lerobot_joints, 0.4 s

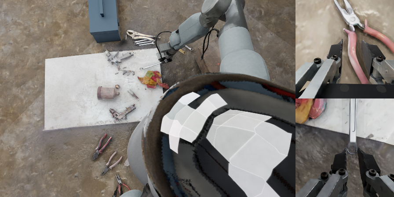R joints 1 41 -104 65 61 -4 -13, 346 -389 34, 11 17 -98, 85 -53 0, 16. L joints 95 -52 -30 -41 -3 -47 39, 4 450 9, 39 -47 -79, -76 -65 1, 27. Camera 126 29 1219, 11 -12 -99, -75 -66 0
{"right_j1.pos": 1.5, "right_j2.pos": 40.6, "right_j3.pos": -104.4, "right_j4.pos": 65.4, "right_j5.pos": 60.7, "right_j6.pos": -3.7, "right_j7.pos": -13.0, "right_grip.pos": 17, "left_j1.pos": 95.2, "left_j2.pos": -52.0, "left_j3.pos": -29.9, "left_j4.pos": -41.4, "left_j5.pos": -2.5, "left_j6.pos": -46.6, "left_j7.pos": 39.4, "left_grip.pos": 29}

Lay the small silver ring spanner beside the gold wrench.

{"right_j1.pos": 2.2, "right_j2.pos": 32.7, "right_j3.pos": -102.8, "right_j4.pos": 68.2, "right_j5.pos": 67.3, "right_j6.pos": -5.2, "right_j7.pos": -12.3, "right_grip.pos": 0, "left_j1.pos": 95.2, "left_j2.pos": -52.0, "left_j3.pos": -29.9, "left_j4.pos": -41.4, "left_j5.pos": -2.5, "left_j6.pos": -46.6, "left_j7.pos": 39.4, "left_grip.pos": 30}
